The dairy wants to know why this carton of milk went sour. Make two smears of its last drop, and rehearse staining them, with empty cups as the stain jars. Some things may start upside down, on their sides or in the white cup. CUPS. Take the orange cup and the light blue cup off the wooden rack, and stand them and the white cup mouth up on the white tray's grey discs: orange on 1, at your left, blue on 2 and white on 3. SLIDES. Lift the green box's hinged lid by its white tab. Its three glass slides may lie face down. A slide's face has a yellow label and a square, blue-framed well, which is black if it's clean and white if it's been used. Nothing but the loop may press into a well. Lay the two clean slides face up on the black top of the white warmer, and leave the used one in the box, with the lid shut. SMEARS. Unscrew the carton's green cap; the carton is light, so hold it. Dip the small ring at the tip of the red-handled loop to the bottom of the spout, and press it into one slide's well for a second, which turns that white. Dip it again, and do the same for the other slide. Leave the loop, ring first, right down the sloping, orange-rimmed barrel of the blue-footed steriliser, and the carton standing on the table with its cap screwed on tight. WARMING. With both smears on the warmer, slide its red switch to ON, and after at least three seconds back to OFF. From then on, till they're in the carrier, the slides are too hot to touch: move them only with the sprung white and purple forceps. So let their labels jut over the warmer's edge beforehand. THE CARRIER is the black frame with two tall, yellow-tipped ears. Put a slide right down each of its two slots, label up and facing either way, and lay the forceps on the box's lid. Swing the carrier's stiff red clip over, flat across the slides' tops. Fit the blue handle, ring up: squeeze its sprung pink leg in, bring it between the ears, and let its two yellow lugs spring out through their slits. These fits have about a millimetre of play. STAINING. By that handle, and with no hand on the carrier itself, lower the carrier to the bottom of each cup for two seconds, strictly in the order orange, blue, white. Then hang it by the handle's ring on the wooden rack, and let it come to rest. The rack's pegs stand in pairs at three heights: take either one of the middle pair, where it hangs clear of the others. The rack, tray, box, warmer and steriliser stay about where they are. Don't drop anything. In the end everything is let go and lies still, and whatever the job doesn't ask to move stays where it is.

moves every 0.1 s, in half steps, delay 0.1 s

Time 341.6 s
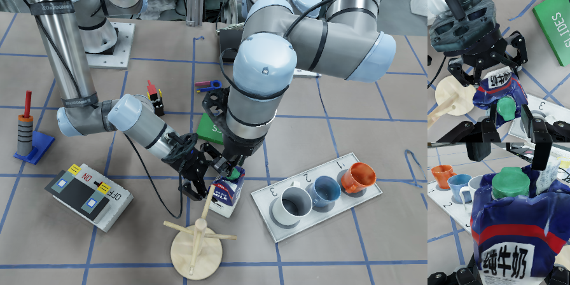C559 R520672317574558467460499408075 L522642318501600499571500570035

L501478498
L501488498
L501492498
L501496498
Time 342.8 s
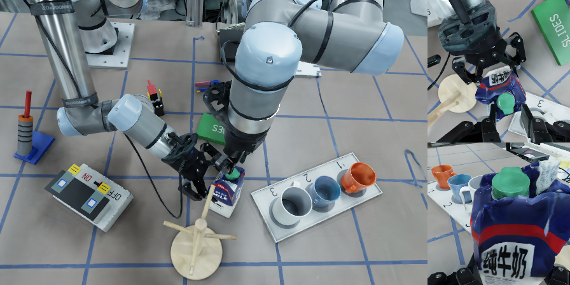C559 R520672317574558467460499408075 L522638317500600499571500570035

R500500500500500500513
R500500500500500500513
R490492503500500500513
R482486508
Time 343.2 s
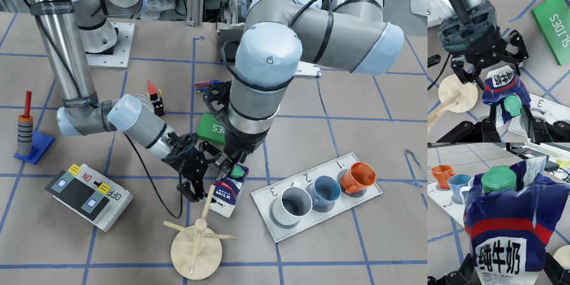C559 R520672317574558467460499408088 L522638317500600499571500570035

R475482509
R471476514
R468472515
R466470516
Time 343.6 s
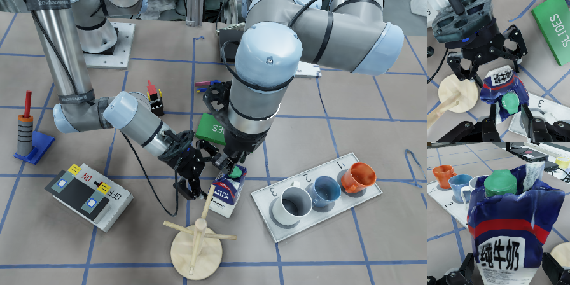C559 R518671318574558467460500408088 L522638317500600499571500570035

R464470516
R469474514
R469474514
R468474515
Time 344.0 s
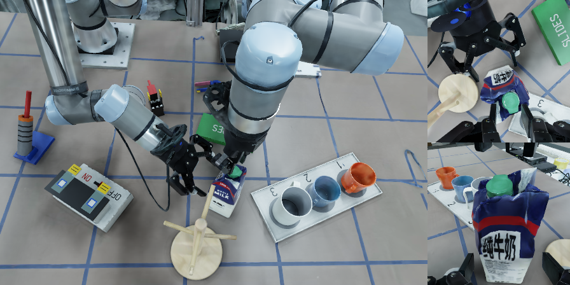C559 R514668320574558467460500408088 L522638317500600499571500570035

R473478513
R481482510
R489488506
R494492504
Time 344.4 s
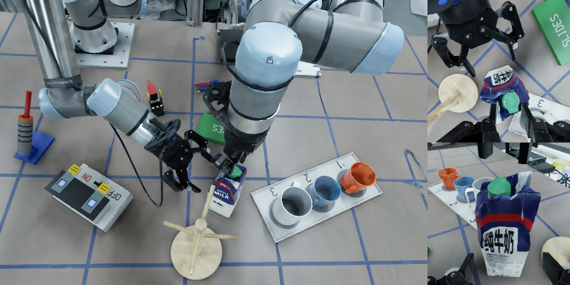C559 R511665321574558467460499408088 L522638317500600499571500570035

R497494503
R499496502
hold
hold
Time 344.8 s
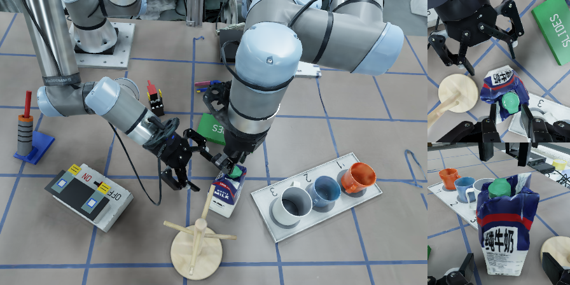C559 R510664321574558467460499408088 L522638317500600499571500570035

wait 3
R498504499502504501500
R491510496507510503500
R478518491513520505500
R464530488522532509500
R446540485529544514500
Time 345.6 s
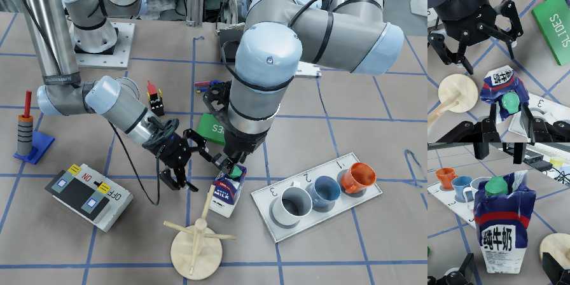C559 R509665321573560466456501410088 L522638317500600499571500570035

R429548485536558517500
R410554484540570518500
R391556487542582519500
R375554489541592521500
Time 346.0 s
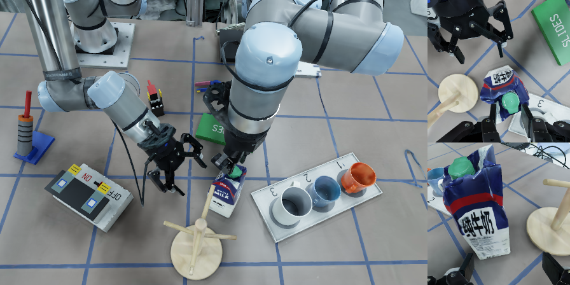C559 R500671319558571459434511426088 L522638317500600499571500570035

R360550494539602522500
R347542502535608520500
R337534509529612520500
R333522516521614519500
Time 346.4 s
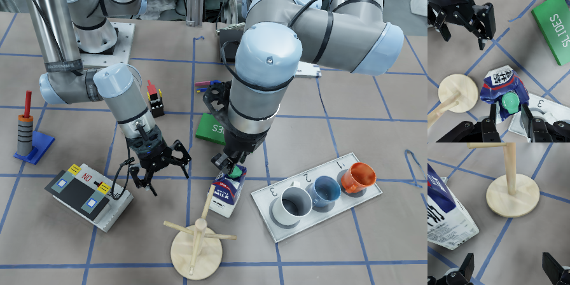C559 R483677318532582453409513462088 L522638317500600499571500570035

R330510521513612520500
R334498527505610519500
R342488530499602519500
R354480533495594517500
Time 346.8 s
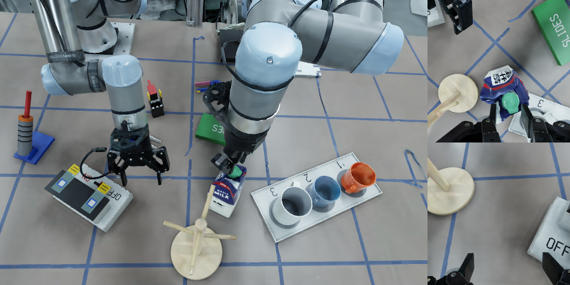C559 R465679320505586450400507502088 L522638317500600499571500570035

R371474533492584516500
R389472529490572513500
R411474525489558511500
R436480520490542509500
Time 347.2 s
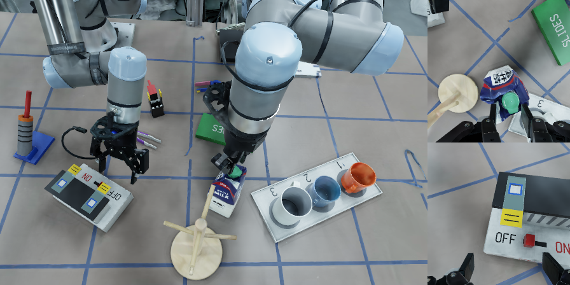C559 R449676324481584450407501537088 L522638317500600499571500570035

R458486514493526506500
R477492508497514503500
R488496504497508501500
R495498502
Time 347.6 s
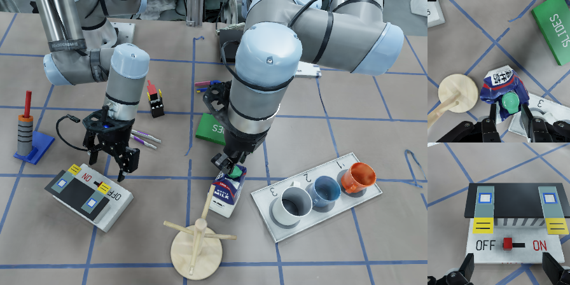C559 R442674326472582451413500550088 L522638317500600499571500570035

hold
hold
hold
hold
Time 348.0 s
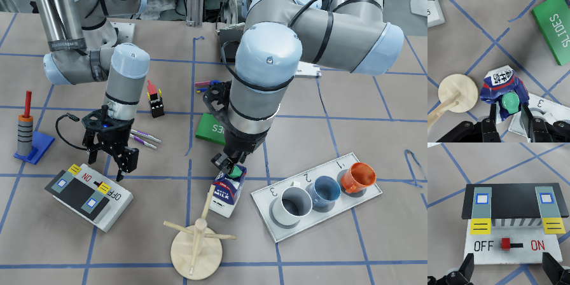C559 R442674326471582451414500551088 L522638317500600499571500570035

R498508495500500500460
R495514491500500500460
R494520489500500500460
R493524486
